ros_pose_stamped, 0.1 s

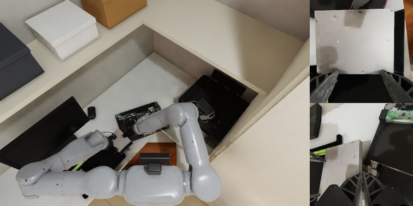R 352 185 70, 8 56 -82, 64 -66 -39, 0. L 269 263 59, 20 -17 -96, -70 -71 -2, 69. Camera -105 8 1260, 51 -1 -86, 0 -100 1
right_pose: {position: {x: 0.3521, y: 0.1850, z: 0.0695}, orientation: {x: -0.901, y: -0.315, z: -0.140, w: 0.264}}
right_gripper: {position: 0.0000}
left_pose: {position: {x: 0.2695, y: 0.2633, z: 0.0594}, orientation: {x: 0.916, y: -0.379, z: 0.126, w: 0.042}}
left_gripper: {position: 0.0687}

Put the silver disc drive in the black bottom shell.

right_pose: {position: {x: 0.3118, y: 0.2179, z: 0.0703}, orientation: {x: -0.894, y: -0.325, z: -0.125, w: 0.281}}
left_pose: {position: {x: 0.2471, y: 0.2810, z: 0.0633}, orientation: {x: 0.918, y: -0.371, z: 0.132, w: 0.042}}
left_gripper: {position: 0.0683}
